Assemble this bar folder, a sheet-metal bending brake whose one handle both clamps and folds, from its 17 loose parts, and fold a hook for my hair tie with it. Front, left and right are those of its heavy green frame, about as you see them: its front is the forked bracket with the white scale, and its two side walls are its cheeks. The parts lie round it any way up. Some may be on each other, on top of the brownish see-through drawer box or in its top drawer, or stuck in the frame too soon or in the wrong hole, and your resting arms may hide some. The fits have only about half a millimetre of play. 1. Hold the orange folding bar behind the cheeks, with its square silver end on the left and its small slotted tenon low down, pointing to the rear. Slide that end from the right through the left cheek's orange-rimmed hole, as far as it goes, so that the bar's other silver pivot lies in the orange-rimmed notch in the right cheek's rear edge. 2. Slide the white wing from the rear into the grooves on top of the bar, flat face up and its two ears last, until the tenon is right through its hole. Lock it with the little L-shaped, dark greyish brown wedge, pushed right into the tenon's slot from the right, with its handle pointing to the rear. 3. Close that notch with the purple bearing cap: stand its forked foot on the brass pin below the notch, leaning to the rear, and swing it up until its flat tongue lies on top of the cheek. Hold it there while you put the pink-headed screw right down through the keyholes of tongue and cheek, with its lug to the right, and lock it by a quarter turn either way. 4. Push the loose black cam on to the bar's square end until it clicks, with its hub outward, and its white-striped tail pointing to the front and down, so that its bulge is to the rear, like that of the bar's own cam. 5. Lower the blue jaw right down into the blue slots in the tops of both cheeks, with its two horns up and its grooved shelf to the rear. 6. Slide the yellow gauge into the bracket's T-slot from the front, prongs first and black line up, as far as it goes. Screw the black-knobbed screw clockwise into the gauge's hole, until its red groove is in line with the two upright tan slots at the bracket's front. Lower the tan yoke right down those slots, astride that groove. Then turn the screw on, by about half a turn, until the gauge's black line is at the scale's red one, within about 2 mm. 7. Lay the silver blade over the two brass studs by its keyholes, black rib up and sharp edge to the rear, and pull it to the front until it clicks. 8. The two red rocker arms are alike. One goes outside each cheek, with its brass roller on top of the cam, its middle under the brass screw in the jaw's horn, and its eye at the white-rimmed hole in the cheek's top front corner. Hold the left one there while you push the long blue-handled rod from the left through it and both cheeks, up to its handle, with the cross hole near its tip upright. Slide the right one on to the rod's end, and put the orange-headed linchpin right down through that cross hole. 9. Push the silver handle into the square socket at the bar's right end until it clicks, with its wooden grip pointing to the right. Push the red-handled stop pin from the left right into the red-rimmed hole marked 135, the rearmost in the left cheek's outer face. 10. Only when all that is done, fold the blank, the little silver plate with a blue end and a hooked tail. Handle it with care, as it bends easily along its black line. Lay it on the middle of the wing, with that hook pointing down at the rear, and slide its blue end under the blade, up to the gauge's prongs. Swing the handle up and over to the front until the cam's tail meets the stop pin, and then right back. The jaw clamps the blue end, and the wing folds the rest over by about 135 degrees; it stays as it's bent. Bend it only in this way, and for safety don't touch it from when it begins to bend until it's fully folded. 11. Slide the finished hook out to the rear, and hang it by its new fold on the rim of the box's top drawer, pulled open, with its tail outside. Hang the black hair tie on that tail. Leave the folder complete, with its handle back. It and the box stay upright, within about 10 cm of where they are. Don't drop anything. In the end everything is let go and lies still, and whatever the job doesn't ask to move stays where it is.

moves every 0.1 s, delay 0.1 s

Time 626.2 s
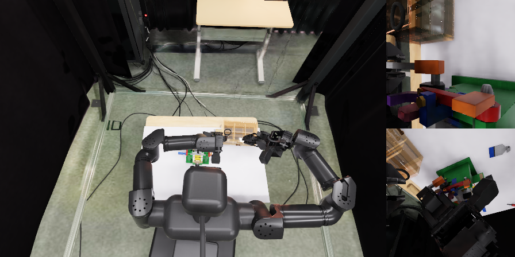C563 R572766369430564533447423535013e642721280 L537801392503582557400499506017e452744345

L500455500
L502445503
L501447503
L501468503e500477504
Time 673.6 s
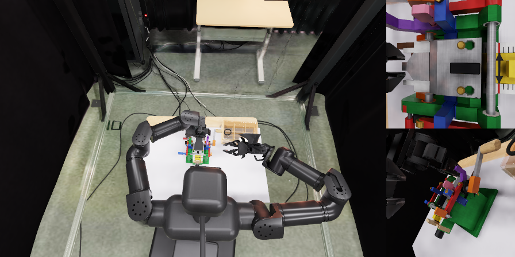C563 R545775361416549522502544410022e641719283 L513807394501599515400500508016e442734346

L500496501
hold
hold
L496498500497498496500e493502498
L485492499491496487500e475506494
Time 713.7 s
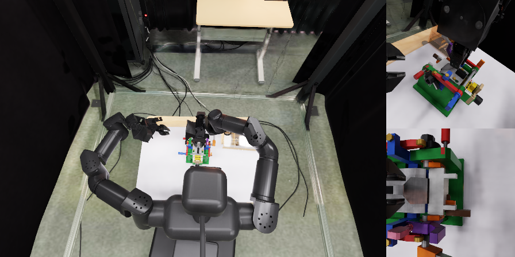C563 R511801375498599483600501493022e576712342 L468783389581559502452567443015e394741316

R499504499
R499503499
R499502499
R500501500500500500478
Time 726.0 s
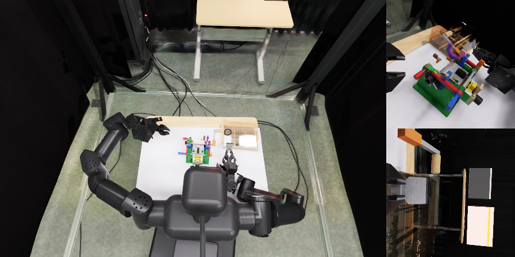C563 R559809372507504600600499493012e623773282 L468783389581559502452567443015e394741316

R500502499
hold
hold
hold
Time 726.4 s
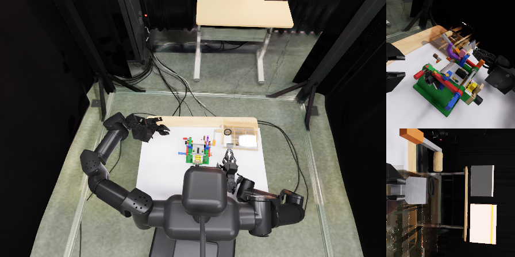C563 R559810371508506600600500492012e623774281 L468783389581559502452567443015e394741316

R501503500
R500505499
R500506499
R499507499
R499508498
R499507498
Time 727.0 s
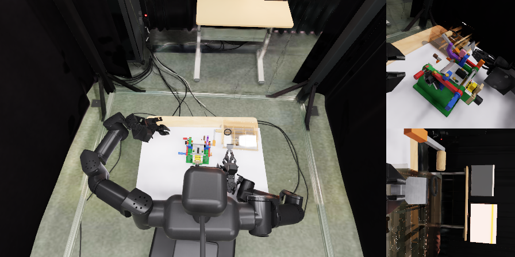C563 R559812371508506600600500492012e622774281 L468783389581559502452567443015e394741316

R498506498
R498506498
R498506498
R499506499
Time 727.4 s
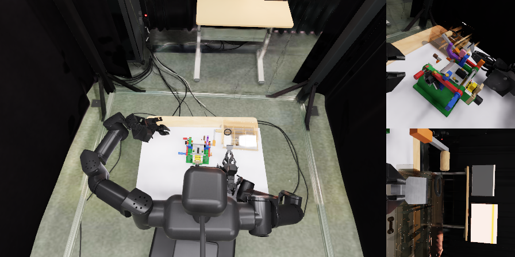C563 R559814371508506599600500492012e621775280 L468783389581559502452567443015e394741316

R499506499e496506495
R499506498e496506494
R500506498
R500504499
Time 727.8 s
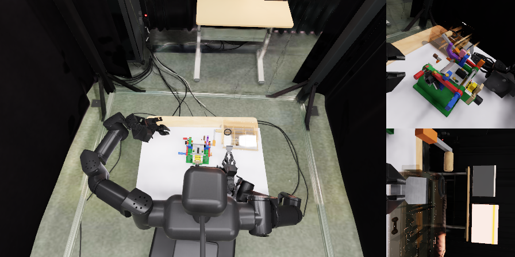C563 R559816370508506600600500492012e621777279 L468783389581559502452567443015e394741316

R499502500
R499502500
R499502500
R499503500
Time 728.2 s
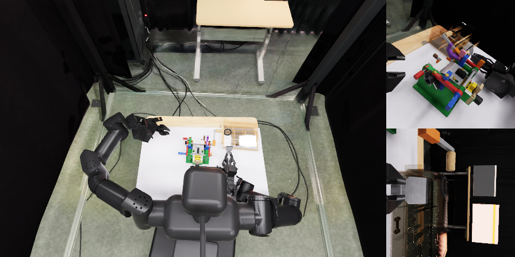C563 R559817370508506599600500492012e620777279 L468783389581559502452567443015e394741316

R499502500
hold
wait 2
R499501500500500500516
R499500500500500500516
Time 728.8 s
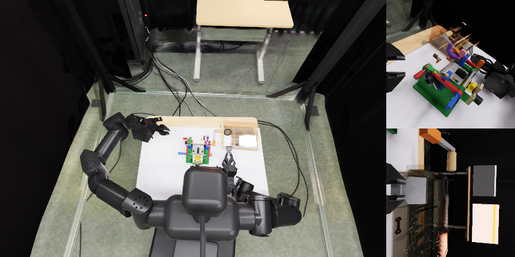C563 R559817370508506600600500492013e620777279 L468783389581559502452567443015e394741316

R499500499500500500514
R500500499500500500505
hold
hold
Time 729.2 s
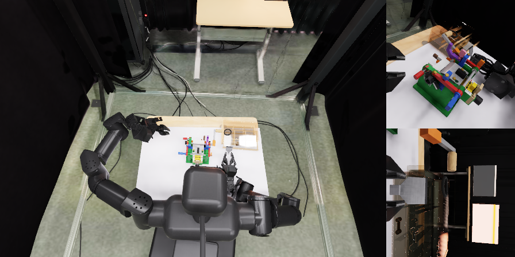C563 R559817370508506600600500492027e620777278 L468783389581559502452567443015e394741316

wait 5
R499499496
R499499492
R499497488499498498500
R500493485498497497500
R500484493496493493530
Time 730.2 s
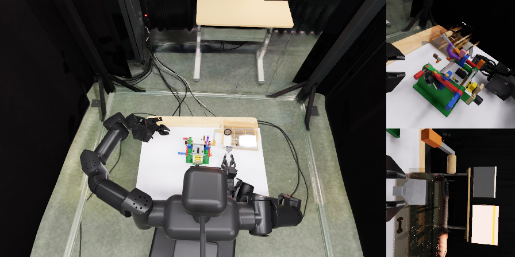C563 R559816367507506600600499493027e622775278 L468783389581559502452567443015e394741316

R499476501493489490530
R500470511493487489521
R499468515494486489506
R501470518495487488500
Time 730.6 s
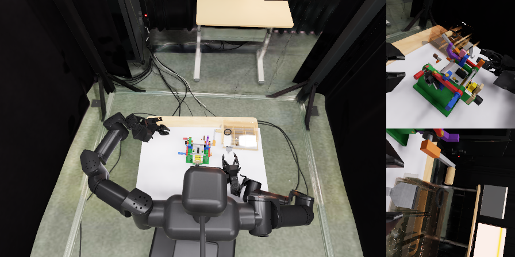C563 R558808367490519598598484513056e632761279 L468783389581559502452567443015e394741316

R501471520495487488500
R501474521494487488500
R501474522495487488500
R501475523495487487500
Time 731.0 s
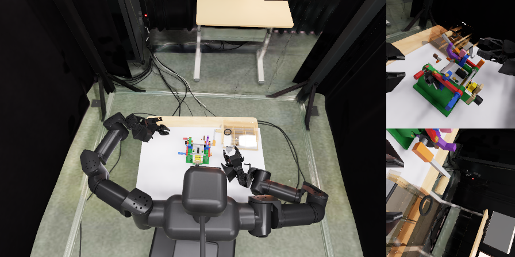C563 R557801373477532592591472532057e637749281 L468783389581559502452567443015e394741316

R502477523495487487500
R502477524495487488500
R502479524495488488500
R503480524495488488500
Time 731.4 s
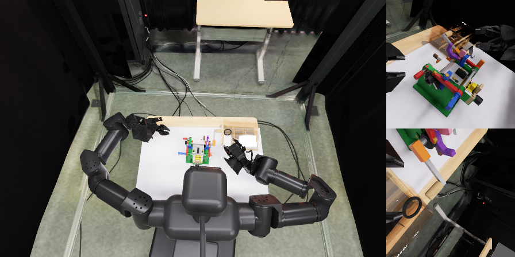C563 R557796380466547582576462553057e639741284 L468783389581559502452567443015e394741316

R501482523495488489500
R501484523495488489500
R501486523495487488500
R501487522495488488500
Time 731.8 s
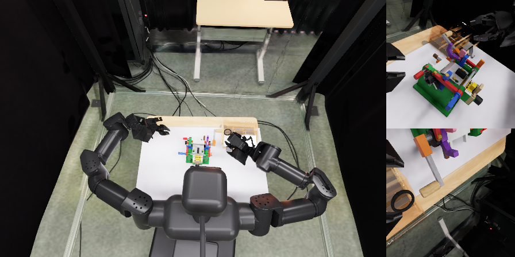C563 R557792386461561569557458570057e637740291 L468783389581559502452567443015e394741316

R500489521494488488500
R499492519494487488500
R500493519494488489500
R501497516493488489500
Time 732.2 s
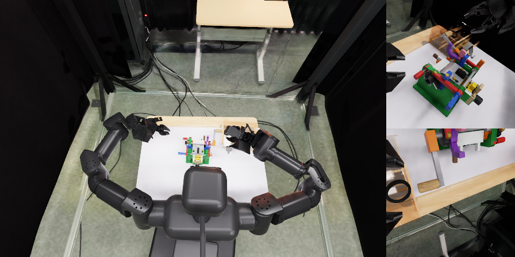C563 R557790393461575554534458584057e633739302 L468783389581559502452567443015e394741316

R501498515493488488500
R500500514493487488500
R499500513493487488500
R501502511493488488500
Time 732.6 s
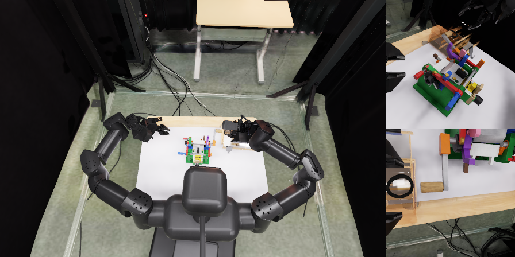C563 R558791398467587535508465594057e627735312 L468783389581559502452567443015e394741316

R501502510494488489500
R501501507497493493500
R501501506496492492500
R500503504493489489500
